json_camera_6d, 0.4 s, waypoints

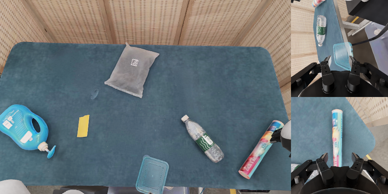R 499 184 674, 0 39 92, 73 63 -26, 68. L 8 377 676, 41 -47 79, -26 77 59, 50. Camera 834, 1 -38 -93
{"right": {"position": [0.499, 0.184, 0.674], "rotation": [0.680, -0.675, 0.286, 0.733, 0.628, -0.261], "gripper": 0.068}, "left": {"position": [0.008, 0.377, 0.676], "rotation": [0.877, 0.441, -0.191, -0.258, 0.767, 0.587], "gripper": 0.050}}

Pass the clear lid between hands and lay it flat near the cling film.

{"right": {"position": [0.499, 0.184, 0.674], "rotation": [0.680, -0.675, 0.286, 0.733, 0.628, -0.261], "gripper": 0.068}, "left": {"position": [0.004, 0.398, 0.702], "rotation": [0.882, 0.440, -0.168, -0.283, 0.781, 0.557], "gripper": 0.050}}
